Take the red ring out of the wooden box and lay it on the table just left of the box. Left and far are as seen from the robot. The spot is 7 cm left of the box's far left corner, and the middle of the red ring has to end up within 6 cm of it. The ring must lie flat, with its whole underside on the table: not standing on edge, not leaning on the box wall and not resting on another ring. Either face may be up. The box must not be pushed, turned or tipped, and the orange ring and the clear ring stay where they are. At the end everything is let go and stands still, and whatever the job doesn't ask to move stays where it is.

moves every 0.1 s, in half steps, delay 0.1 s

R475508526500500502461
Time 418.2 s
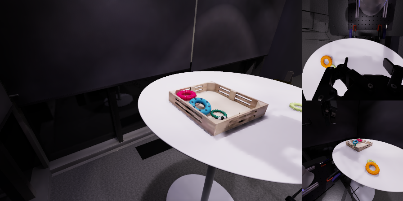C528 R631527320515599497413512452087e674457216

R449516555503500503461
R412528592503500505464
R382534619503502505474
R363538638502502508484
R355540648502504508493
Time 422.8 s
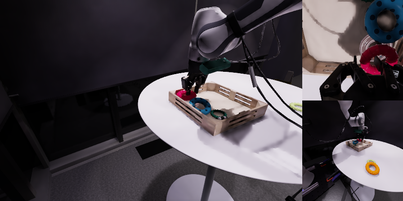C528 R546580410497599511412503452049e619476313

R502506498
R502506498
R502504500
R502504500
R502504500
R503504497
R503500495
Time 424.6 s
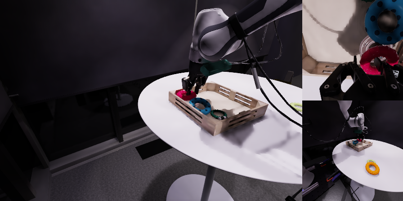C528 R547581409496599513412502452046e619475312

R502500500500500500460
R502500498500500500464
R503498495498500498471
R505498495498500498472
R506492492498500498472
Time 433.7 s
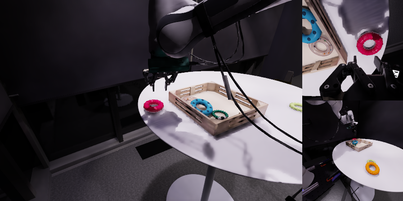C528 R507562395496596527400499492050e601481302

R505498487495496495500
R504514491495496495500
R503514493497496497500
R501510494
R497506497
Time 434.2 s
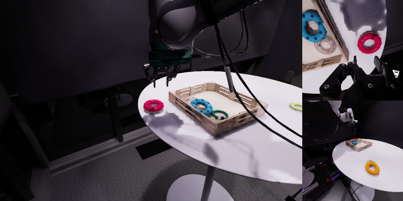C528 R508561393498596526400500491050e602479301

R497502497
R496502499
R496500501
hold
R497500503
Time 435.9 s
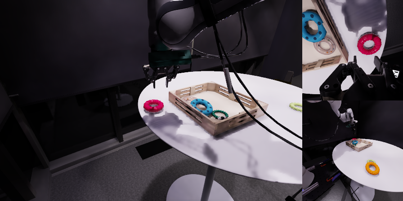C528 R508562393498597526400500490050e602479301

hold
hold
hold
hold
hold
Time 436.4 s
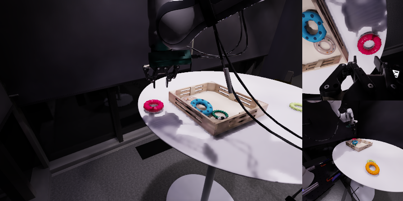C528 R508562393498597526400500490050e602479301

hold
hold
hold
hold
hold
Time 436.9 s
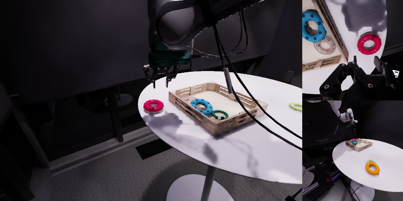C528 R508562393498597526400500490050e602479301

done
